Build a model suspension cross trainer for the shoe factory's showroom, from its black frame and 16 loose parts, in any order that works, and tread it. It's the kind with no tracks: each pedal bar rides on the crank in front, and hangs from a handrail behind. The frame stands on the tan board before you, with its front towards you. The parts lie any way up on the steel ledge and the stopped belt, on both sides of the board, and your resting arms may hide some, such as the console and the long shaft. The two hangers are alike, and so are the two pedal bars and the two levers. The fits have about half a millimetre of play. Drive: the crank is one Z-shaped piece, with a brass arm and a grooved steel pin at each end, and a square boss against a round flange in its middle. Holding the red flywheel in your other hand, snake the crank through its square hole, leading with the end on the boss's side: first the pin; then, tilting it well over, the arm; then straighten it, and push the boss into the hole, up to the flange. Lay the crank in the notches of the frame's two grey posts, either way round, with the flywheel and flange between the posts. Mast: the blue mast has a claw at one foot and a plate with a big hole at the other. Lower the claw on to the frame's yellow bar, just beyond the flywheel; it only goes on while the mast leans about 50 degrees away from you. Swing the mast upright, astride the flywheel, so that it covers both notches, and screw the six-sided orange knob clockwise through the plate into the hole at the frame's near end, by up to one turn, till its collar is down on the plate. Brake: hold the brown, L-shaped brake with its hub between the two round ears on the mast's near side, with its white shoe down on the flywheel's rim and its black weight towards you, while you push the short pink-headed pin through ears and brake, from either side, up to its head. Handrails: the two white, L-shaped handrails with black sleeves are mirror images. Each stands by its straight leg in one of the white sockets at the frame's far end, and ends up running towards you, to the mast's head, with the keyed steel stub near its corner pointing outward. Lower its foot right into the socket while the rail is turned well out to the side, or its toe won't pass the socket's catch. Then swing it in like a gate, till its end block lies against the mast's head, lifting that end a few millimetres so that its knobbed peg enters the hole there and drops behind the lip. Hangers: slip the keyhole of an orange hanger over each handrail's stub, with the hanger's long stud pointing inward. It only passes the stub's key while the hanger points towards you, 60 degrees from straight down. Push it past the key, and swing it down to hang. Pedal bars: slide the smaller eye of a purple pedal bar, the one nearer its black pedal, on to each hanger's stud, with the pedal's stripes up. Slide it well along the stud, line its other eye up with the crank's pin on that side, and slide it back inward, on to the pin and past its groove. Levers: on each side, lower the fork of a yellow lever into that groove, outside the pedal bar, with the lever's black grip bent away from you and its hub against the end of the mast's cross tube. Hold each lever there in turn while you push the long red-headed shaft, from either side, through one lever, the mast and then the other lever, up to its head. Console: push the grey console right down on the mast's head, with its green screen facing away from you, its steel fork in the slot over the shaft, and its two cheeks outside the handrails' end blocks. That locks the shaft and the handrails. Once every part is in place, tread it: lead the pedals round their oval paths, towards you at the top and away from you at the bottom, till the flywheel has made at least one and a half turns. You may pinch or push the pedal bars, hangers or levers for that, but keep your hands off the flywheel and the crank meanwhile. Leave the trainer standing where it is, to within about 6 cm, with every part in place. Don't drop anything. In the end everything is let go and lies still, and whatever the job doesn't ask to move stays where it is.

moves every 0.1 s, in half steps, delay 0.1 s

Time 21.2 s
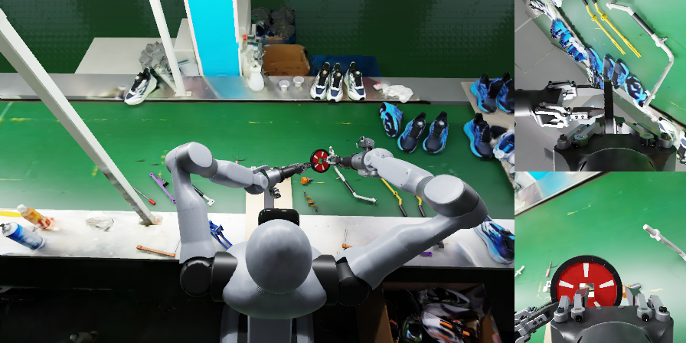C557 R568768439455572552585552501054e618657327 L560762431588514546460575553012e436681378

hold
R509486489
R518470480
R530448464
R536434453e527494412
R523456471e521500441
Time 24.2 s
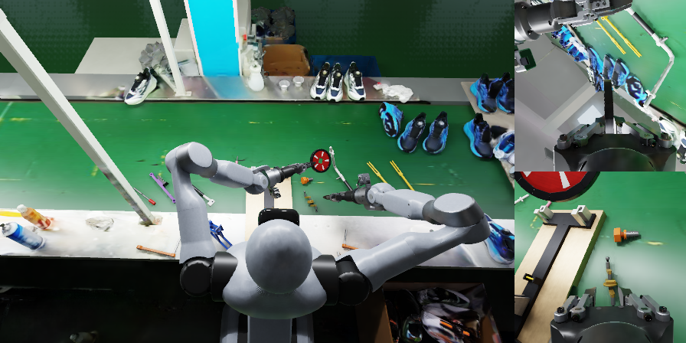C557 R569803411443573537582546535033e631677326 L560762431588514546460575553012e436681378

R501534496500496500500
R498532496500494500500
R499534492498494500500
R502526498
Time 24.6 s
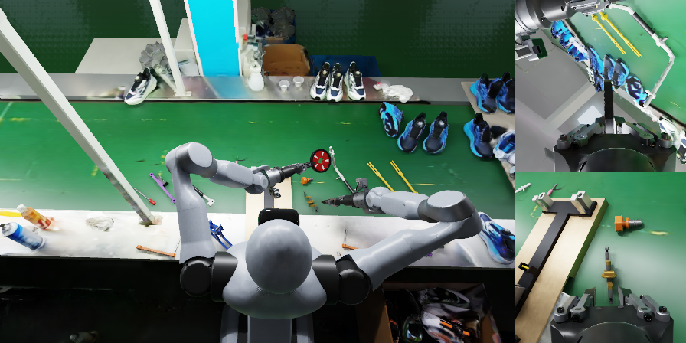C557 R569811409441573534580547538033e631682331 L560762431588514546460575553012e436681378

R502520500500498502500e503518508
R500516498
R500514500500498500500
R500514498
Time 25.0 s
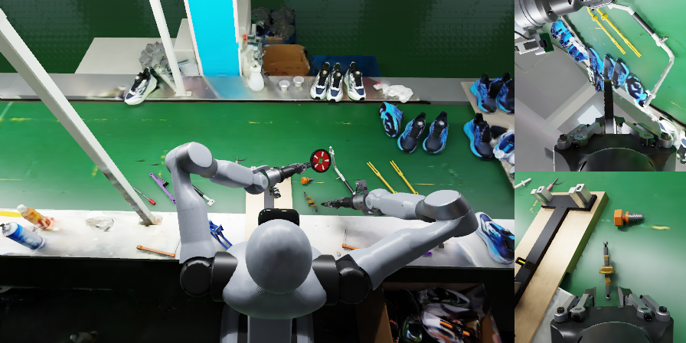C557 R569815408440573533579547539033e631685333 L560762431588514546460575553012e436681378

R500514500500496500500
R500514498
R500508502
hold
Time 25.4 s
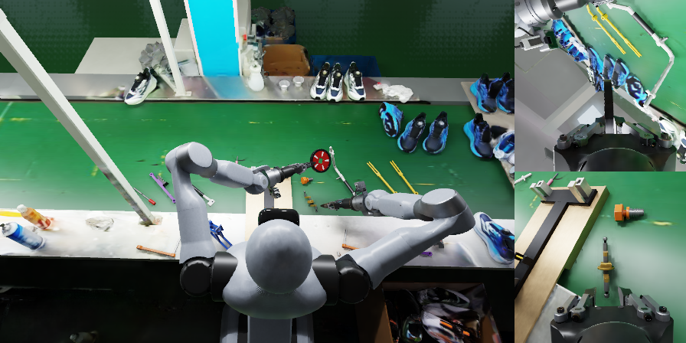C557 R568817407439573532578548540033e631686335 L560762431588514546460575553012e436681378

hold
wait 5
R485522510
R468546518502500502500
R470542514
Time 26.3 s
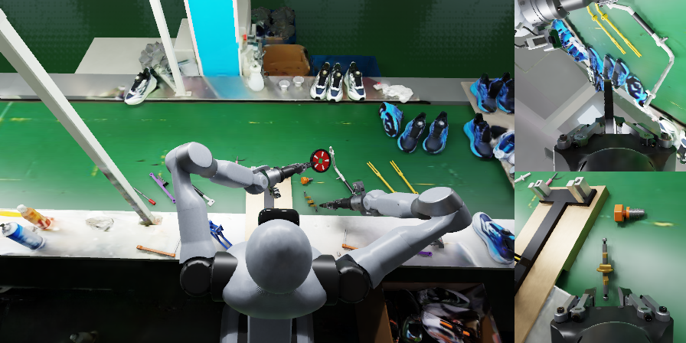C557 R566820409439572532578547541033e629688338 L560762431588514546460575553012e436681378

R477536509
R476534517
R479528511
R489518507
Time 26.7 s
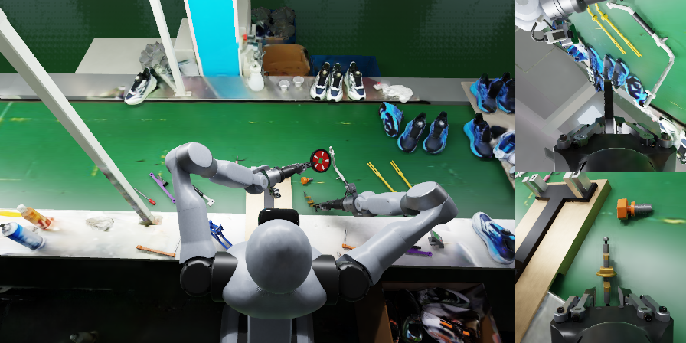C557 R561828412439572532578548541033e626693346 L560762431588514546460575553012e436681378

R495510505
R497506504
hold
Re505506493
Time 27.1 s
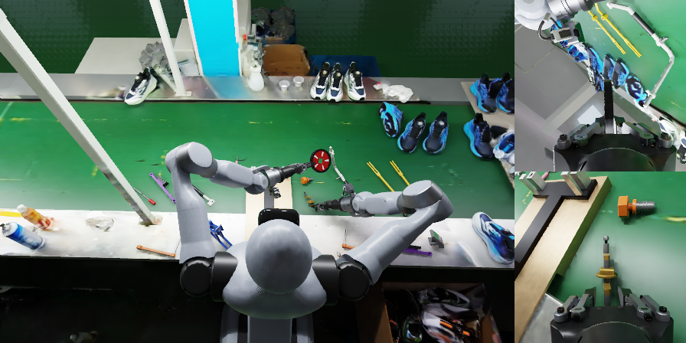C557 R559830413439572532578548541033e625695348 L560762431588514546460575553012e436681378

R500500500500502500467e507504493
R502500500500502500467
R500500498500500500479
R500500498500500500491
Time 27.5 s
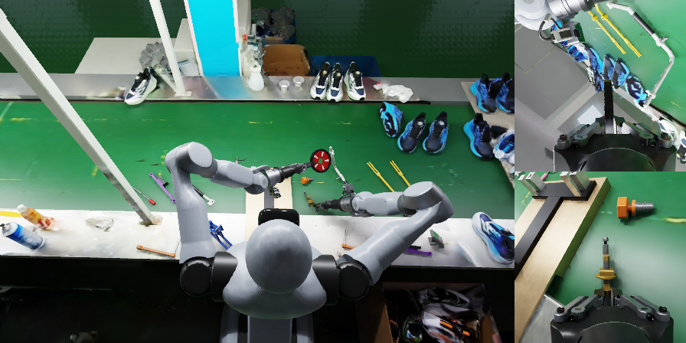C557 R559830413439572533578547541010e626696347 L560762431588514546460575553012e436681378

R502500498500500500491
R502500498500500500491
R502490498
R502480498
R498458500
R498444500
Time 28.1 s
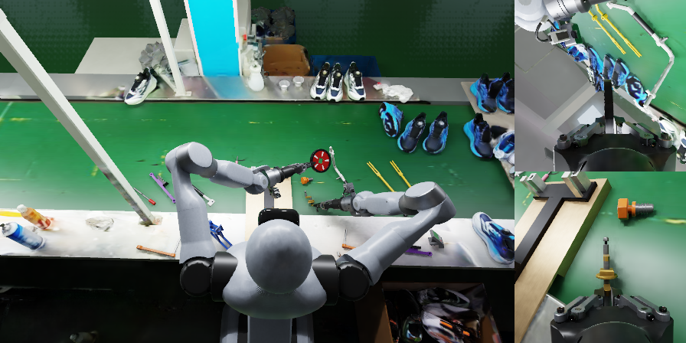C557 R560827413439572532578547541010e626694345 L560762431588514546460575553012e436681378

R496436502
R498434500
R498458500
R498484500e508500485
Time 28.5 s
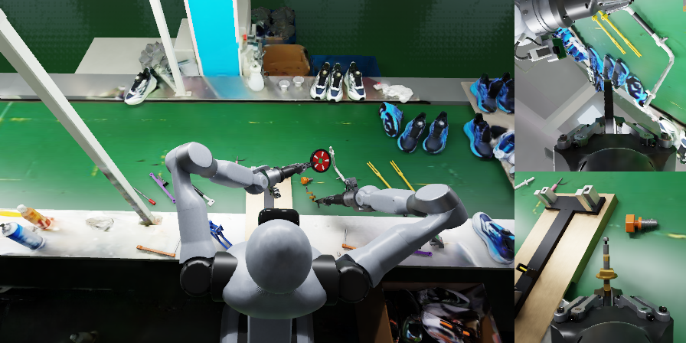C557 R560816413439572533578547541010e628687339 L560762431588514546460575553012e436681378

R498500496e507506491
R496498501
R496498499
hold
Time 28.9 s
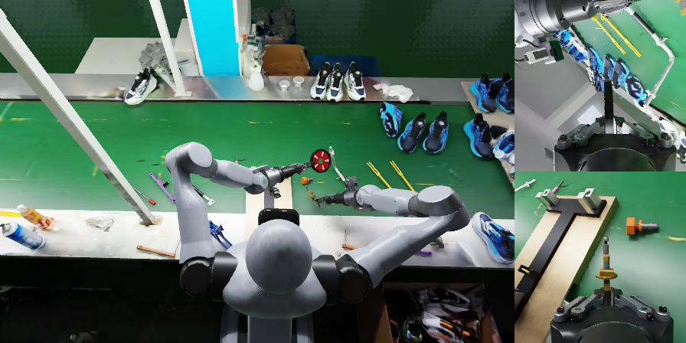C557 R560815413439572533578547541010e630687338 L560762431588514546460575553012e435680378

hold
R476482485494502513491 L487498496505510505490
R454466470489504524491 L477496493510518513490
R454466474491504523491 L474494503510514515490
R453462476489502524491 L478494501512516515490e474484487
R450458472487504526491 L475494497512520515490e470488488
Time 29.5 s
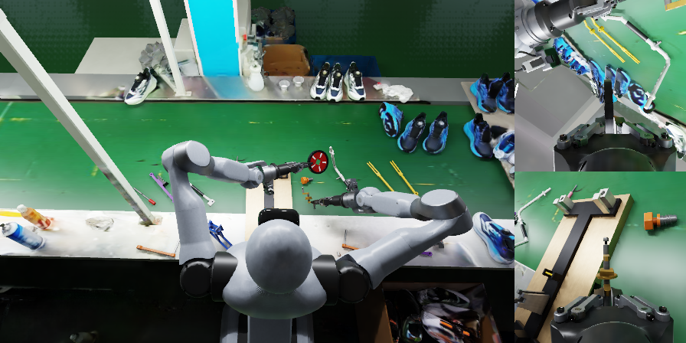C557 R553811408432567530573558536010e631688335 L557762429591518538461570560012e435676376

R457462477491504523491 L474492505509514511490
R457460475491502523491 L478492503512516513490
R450452474489504528491 L475496495512518515490
R457458475489504524491e513516478 L478494501512516513490e489486489
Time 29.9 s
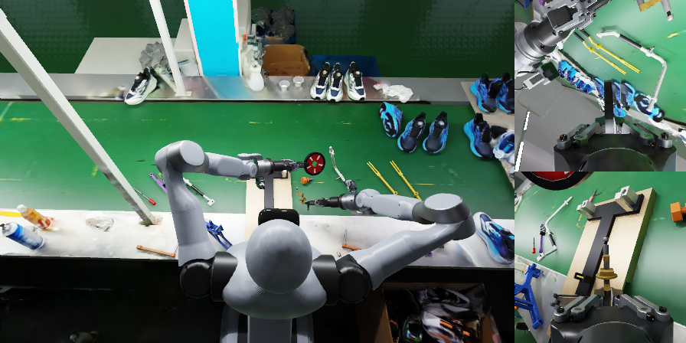C557 R543801403420555526560574528010e633690332 L552762427593526526464560572012e431672373

R459458475489502524491 L480496499510516515490e487488490
R455448476489504528491 L476494499512518515490
R461456477491504523491 L480490501511516511490
R461454477489504524491 L476494503510516513490
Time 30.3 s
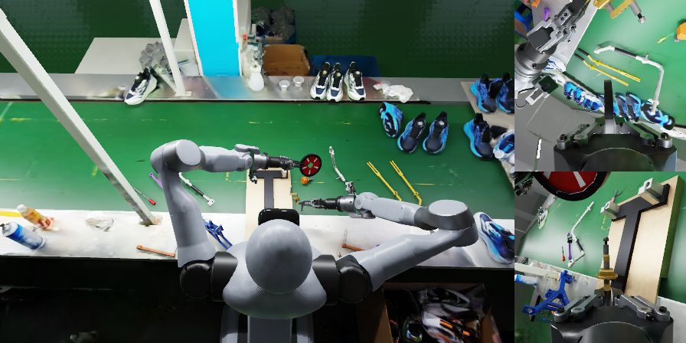C557 R535792398413542525547586520010e636692328 L547761425593533516468550580012e430669371

R457446477487504528491 L475498495512520517490
R463452478491502523491 L478494503512516513490e493490493
R465452478491502523491 L478494501512516513490e491494493
R461442479488504530491 L476494499512518515490
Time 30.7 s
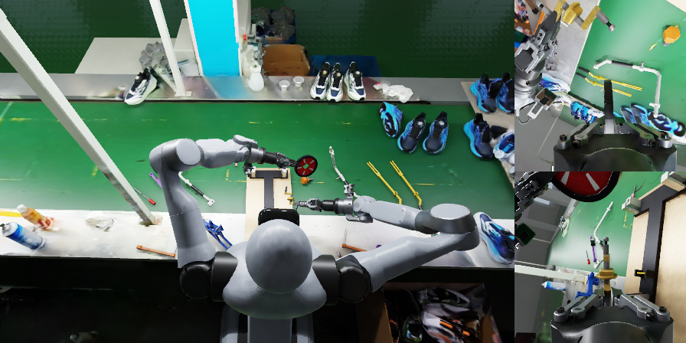C557 R528783394407529525533594513010e637694326 L541761424590542506475541588012e430665369

R467450482489504526491 L482494498510514513490
R469450482491504523491e508516485 L480494501512516513490
R465438480489504528491 L475496495512520517490e499492494
R469448482491502525491 L480496503510516513490e493496495
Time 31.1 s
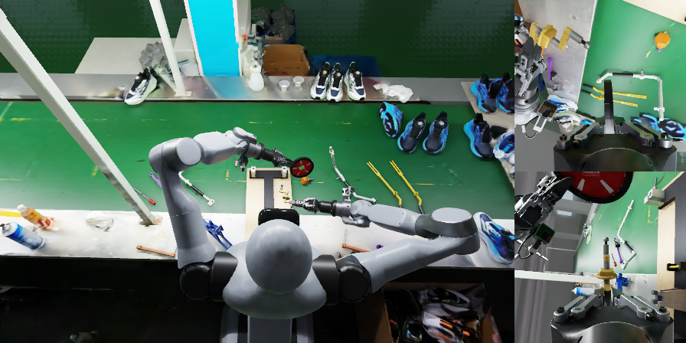C557 R522772391404513526515599504010e638697324 L536761422586551498484532593012e431662368

R475446493489502526491 L480488503512518513490
R474436501488506530491 L471494496514524518490
R490456530492502519491 L469490498516524518490
R506486548497500506491 L472492502514520516490e501490494
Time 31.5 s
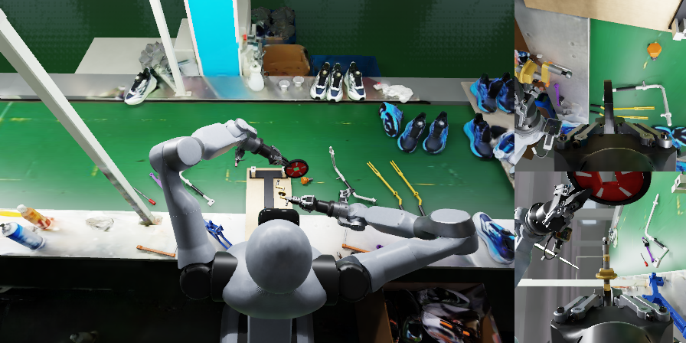C557 R518761391404498528496600496010e638698325 L530760421578561489496522597012e432660366

R515498557 L480496501510514513490e494498497
R509500527 L482492498512518513490
R503498510 L471494496514524518490
R500496502 L472490500516524518490
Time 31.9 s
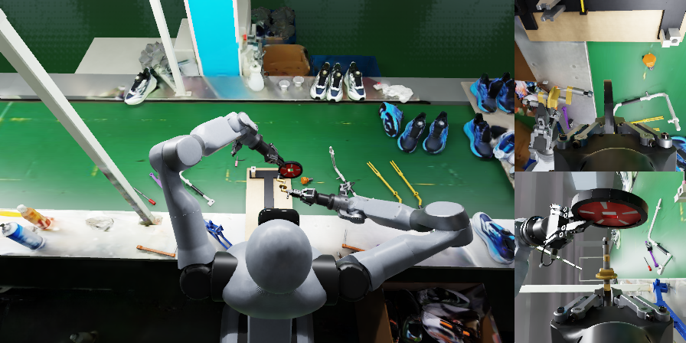C557 R519760398404497529496600496010e636698330 L523760420569571484509514599012e433658365

R500496502 L476492501514520514490e499494494
R500496502 L482496498510516513490e492500499
R500496502 L494494499505508505490
L496498499505506505490
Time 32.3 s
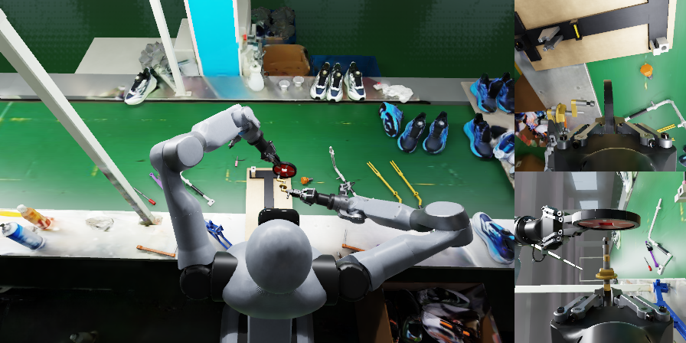C557 R519760398404497529495600496010e636698330 L517759420559579482521507598012e435656364

L490500497505510507490
L488498498507512507490e492502501
L486498500507510509490e488504500
L492496497505508505490
